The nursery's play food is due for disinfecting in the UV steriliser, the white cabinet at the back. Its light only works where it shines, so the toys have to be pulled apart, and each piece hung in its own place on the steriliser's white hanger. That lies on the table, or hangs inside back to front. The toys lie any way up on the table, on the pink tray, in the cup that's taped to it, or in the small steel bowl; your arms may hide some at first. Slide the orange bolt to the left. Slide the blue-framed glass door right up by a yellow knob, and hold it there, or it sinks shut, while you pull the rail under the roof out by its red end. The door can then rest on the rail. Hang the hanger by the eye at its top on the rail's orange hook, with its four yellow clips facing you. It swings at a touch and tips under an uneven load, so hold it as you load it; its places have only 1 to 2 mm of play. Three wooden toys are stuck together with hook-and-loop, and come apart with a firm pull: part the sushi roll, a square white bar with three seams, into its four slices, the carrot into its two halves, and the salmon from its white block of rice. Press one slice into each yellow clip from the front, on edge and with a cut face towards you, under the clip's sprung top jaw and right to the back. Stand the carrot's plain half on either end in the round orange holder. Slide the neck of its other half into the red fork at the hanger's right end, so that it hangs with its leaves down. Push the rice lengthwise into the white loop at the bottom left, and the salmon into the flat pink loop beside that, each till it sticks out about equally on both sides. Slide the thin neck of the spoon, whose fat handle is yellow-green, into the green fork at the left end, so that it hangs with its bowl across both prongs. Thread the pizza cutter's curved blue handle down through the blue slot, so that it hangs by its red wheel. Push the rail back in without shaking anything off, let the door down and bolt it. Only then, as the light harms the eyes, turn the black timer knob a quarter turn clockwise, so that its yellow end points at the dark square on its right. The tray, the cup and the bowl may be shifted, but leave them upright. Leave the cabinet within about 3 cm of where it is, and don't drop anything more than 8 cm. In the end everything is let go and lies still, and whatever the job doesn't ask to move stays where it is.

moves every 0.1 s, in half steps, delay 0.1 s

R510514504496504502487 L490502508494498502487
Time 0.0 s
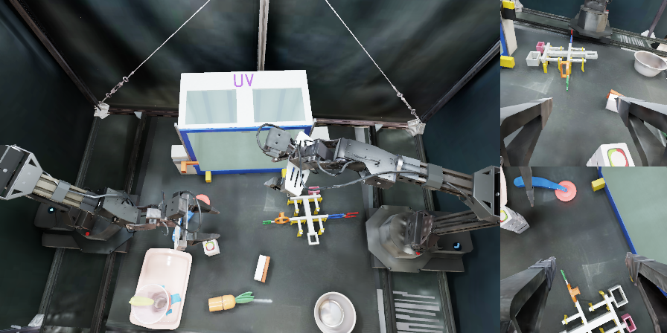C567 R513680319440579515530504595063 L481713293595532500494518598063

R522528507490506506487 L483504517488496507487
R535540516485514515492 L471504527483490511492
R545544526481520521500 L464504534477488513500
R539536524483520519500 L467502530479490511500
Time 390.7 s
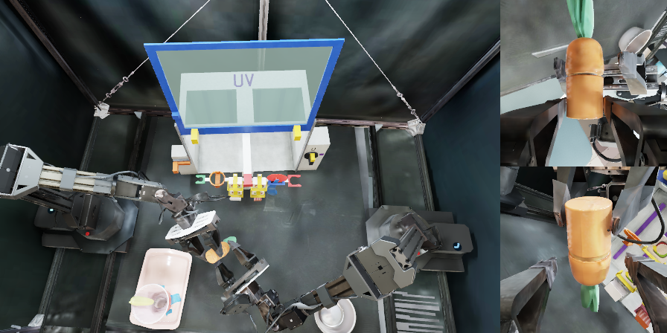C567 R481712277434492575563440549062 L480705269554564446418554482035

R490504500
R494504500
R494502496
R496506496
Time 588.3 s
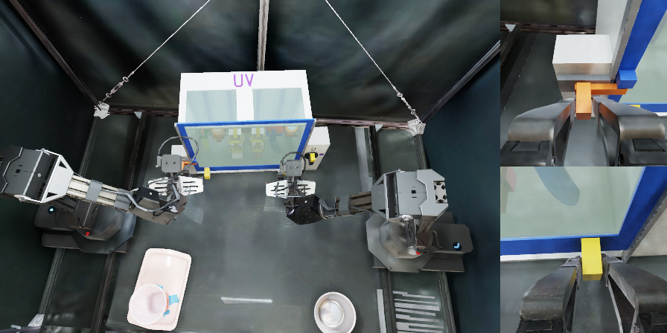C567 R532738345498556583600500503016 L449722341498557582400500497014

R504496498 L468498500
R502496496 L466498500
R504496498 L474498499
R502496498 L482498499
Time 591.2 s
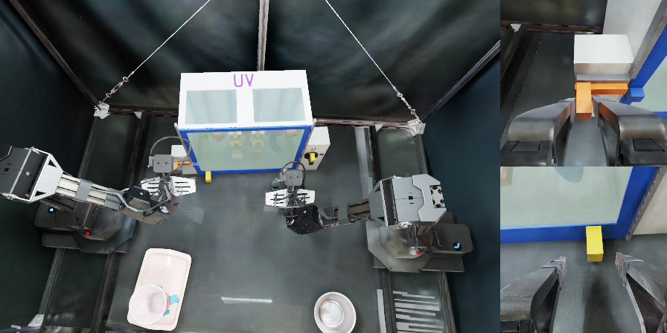C567 R531740339496556582600502504044 L444722340499557582400501498014

R512498489 L492498500
R510500494 L494498498
R510504496 L494498500
R512504497 L494498500
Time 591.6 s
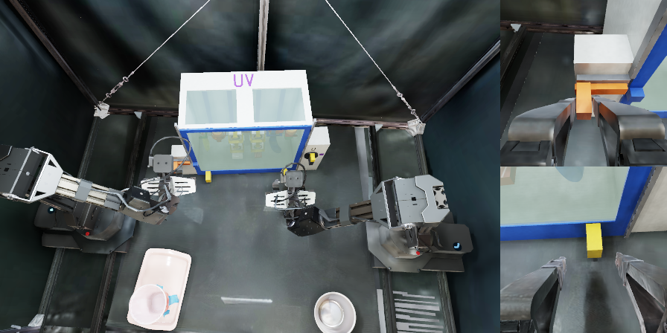C567 R531739337496556582600502504044 L444722340499557582400501498014

R510504498 L494498500
R510504498 L494498498
R510504498 L494498498
R510504500 L494498500
R510504498 L494498500
R510504498 L494498498
R510504498 L494498498
R510504498 L494498500
R510504498 L494498500
R508504498 L494498500
R506502498 L494498500
L494498498
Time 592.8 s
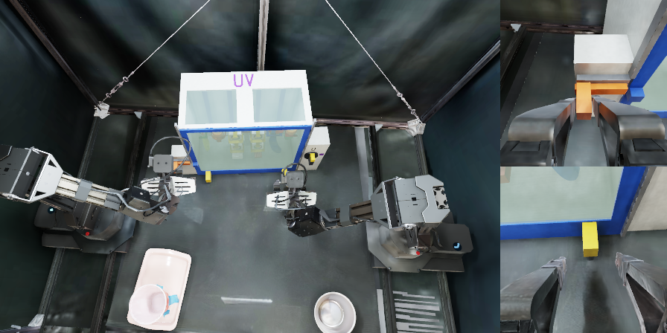C567 R532739337497557582600501503044 L444722340499557582400501498014

L494498500
L494498500
L494498500
R506486502506500500500 L498498500
R514472501512500499500 L504498500
R526448499524500501500 L514498501
R536434498534500502500 L522498501
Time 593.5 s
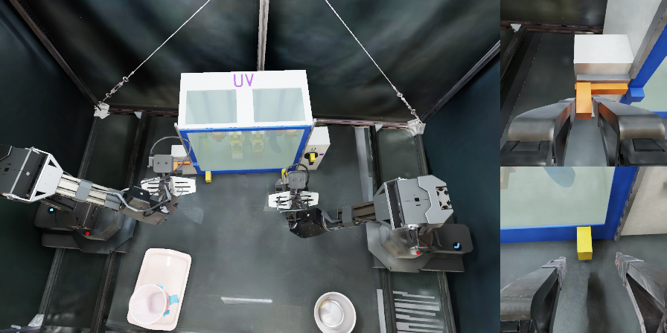C567 R535735337498551586600500503044 L444722340498557582400501497014

R528448499528500501500 L522500501
R532452500532500500500 L528500501
R540450502538500502500 L532498500
R544450500544498502500 L532500500
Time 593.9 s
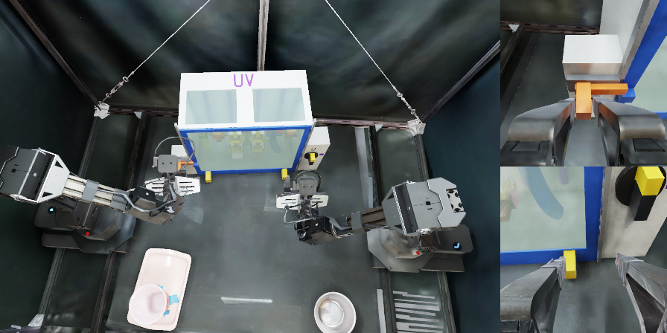C567 R541725337497533594600501502044 L448722341497557582400500497014

R546454500546498500500 L528500501
R542466504544500500500 L516498501
R540476504542500498500 L506500500
R528490503530500495500 L502500500500500500532
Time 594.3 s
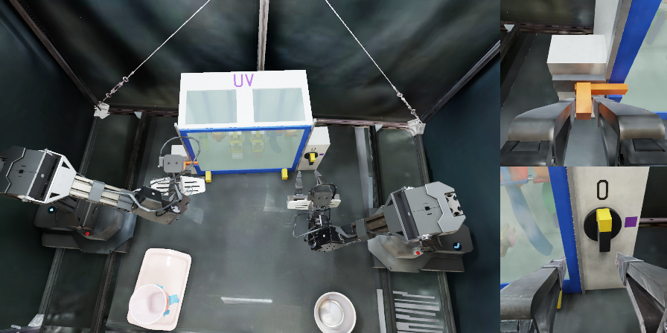C567 R548717337497507600600504503044 L450722341497557582400500496014

R518500501518498495500 L502498500500500500532
R510506502508500496500 L502498498500500500526
R506508502504500496500 L502498498500500500507
R504510500 L503488484
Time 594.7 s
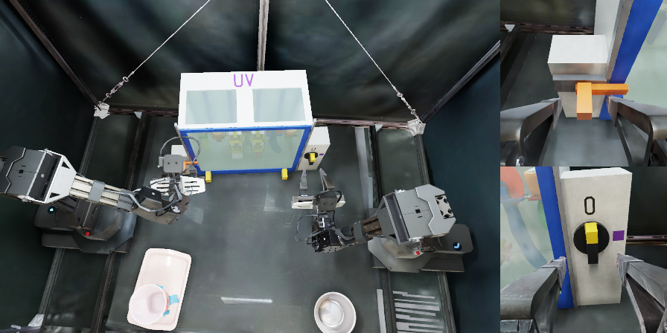C567 R550715337496500600600504504044 L450722341497556582400500496044

R504510502 L505478470
R504510502 L510470457
R504510502 L512468457
R502512500 L512472463
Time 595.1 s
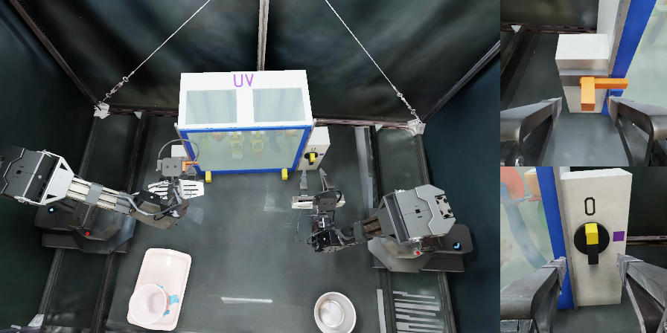C567 R550715337496500600600504504044 L450718336495556583400499495044

R504512502 L509476470
R504510502 L509480474
R504510502 L509484482
R504510502 L509484484
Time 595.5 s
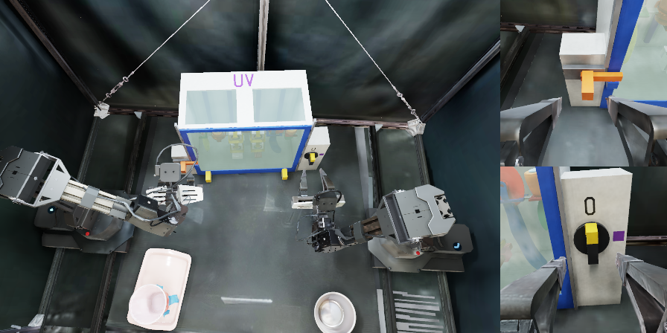C567 R550715337496500600600503504044 L450716332495556583400499495044

R502510500 L509484482
R504510502 L509484480
R504510502 L511484479
R504510502 L511486483
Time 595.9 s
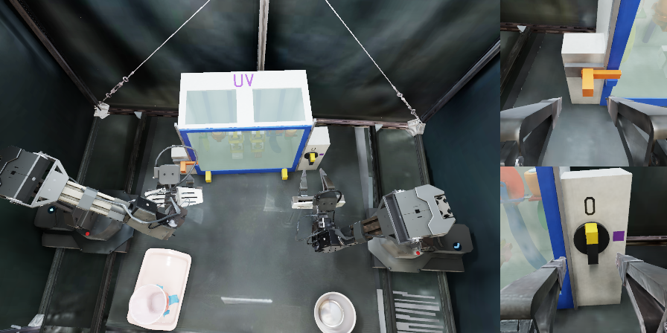C567 R550715337496500600600503504044 L450714330495556583400499495044

R504510502 L510490490
R504510502 L510490492
R504510500 L510492494
R504510502 L510494494
R504510502 L510494494
R504510502 L510494494
R504510502 L510494494
R504510502 L510494494
R502510500 L508494496
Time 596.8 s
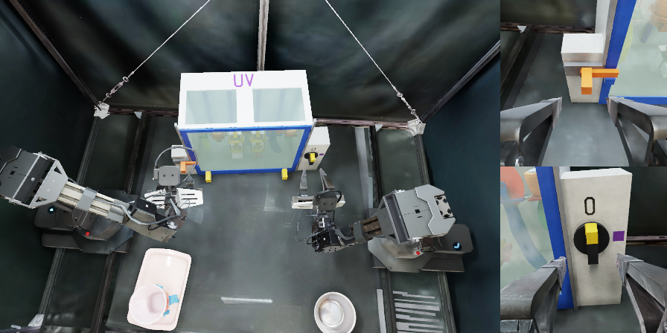C567 R550715337496500600600504504044 L450713329496556583400499495044

R504510502 L506496496
R504510502
R502510500
R504510502
R502510500
R504510502
R504510502
R504510502
R504510502
R504510502
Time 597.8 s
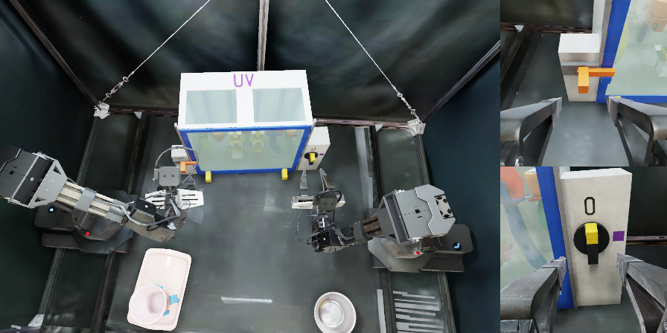C567 R550716337496500600600503504044 L451713329497556583400500496044

R504508502
R500504500
hold
hold
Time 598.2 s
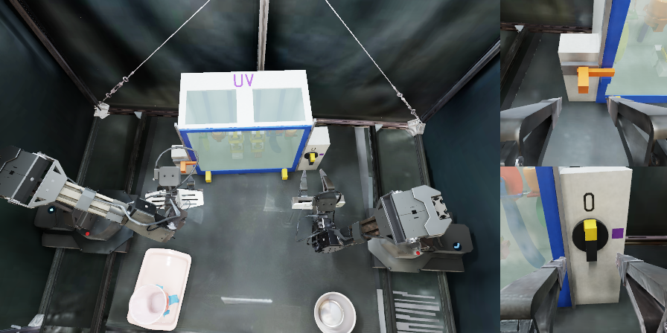C567 R550716337496499600600502504044 L451713329497556582400500496044

hold
R500500508
R501500516
R500502532
R502502546
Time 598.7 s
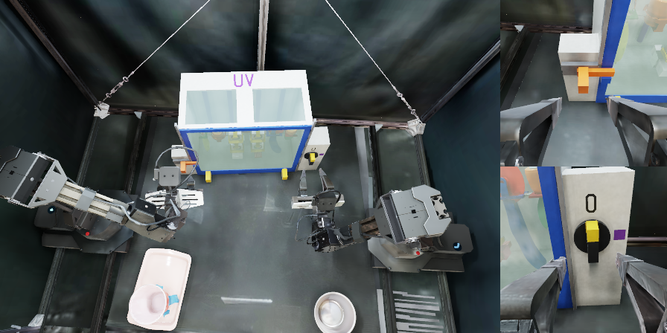C567 R550716339495499600600502505044 L451713328497556582400500496044

R502502550
R502502544
R499502528
R501502516
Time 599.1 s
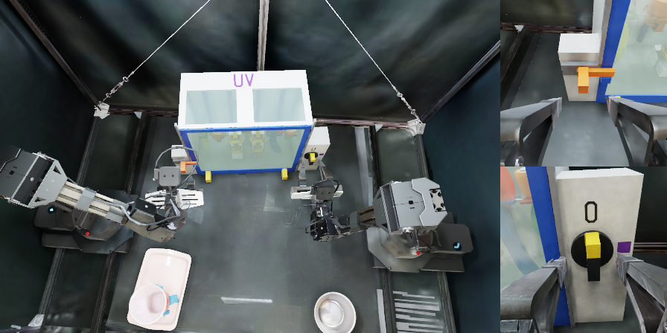C567 R550716347496499600600502504044 L451713328497556582400500496044

R500502506498500500460
R500502502498500500460
R502502502498500498468
R500500502498500500488
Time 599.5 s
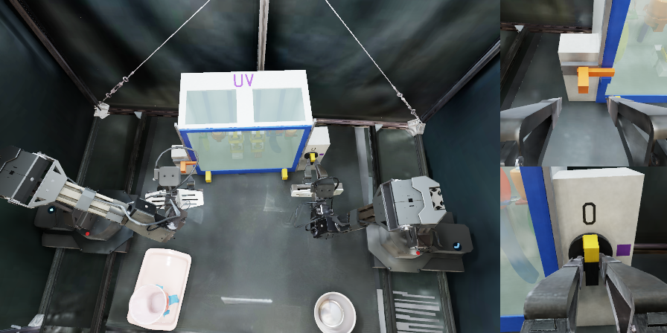C567 R550717347497499600600501503012 L451713328497556582400500496044

R498500502500500500489
R498500502498500500489
R498500502498500508489
R498500502499500518490
R498500502498500540490
R496500500497498558490
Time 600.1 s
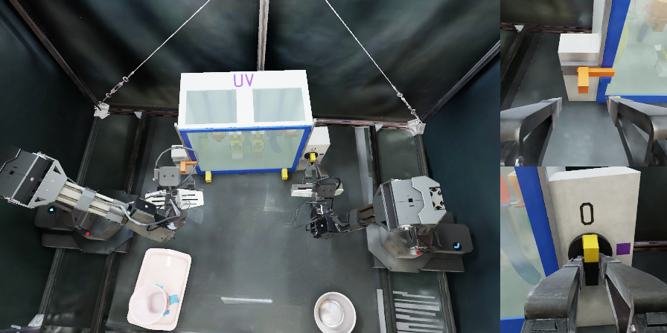C567 R550717347497499600599513503012 L451713328497556582400500496044

R496500500497498568490
R496500500497498572490
R496500502497498572490
R498500502497498572490
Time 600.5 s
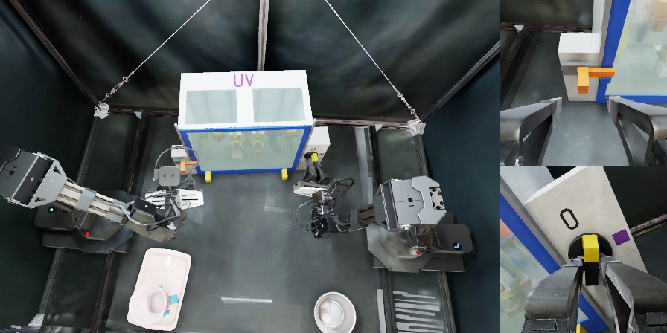C567 R551716347497500600583555503012 L451713328497556582400500496044

R496500502497498572490
R496500502497498572490
R494500502497498572490
R496500502497498570490
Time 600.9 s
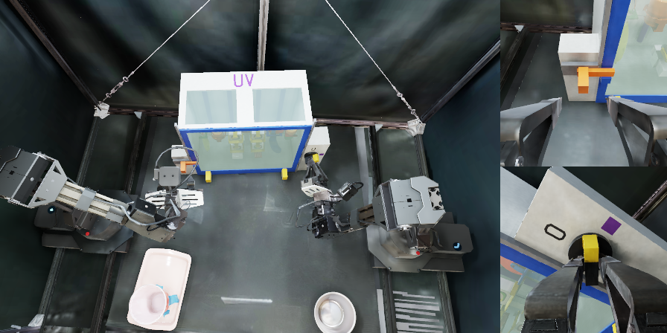C567 R551717347497500600549587501012 L451713328497556582400500496044

R496498502497498570490
R494498502497498570490
R494498502499498554490
R494498502500498540490
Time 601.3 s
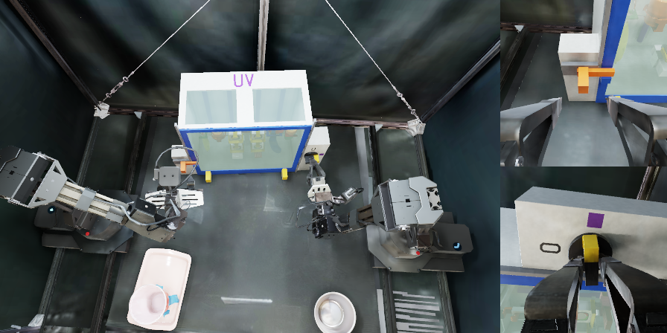C567 R551717347497501600507600500012 L451713328497556582400500496044

R494498502501498520490
R494496502500498506490
R494498500500498500529
R494496500500498500529
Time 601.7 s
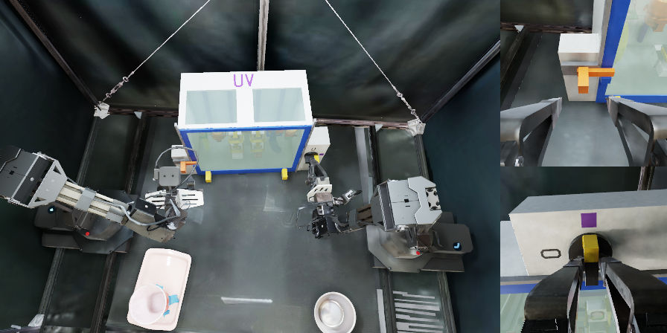C567 R551717347496500600498600500017 L451713328497556582400500496044

R496498500500500498523
R498498502500500498505
R500498496
R499498488
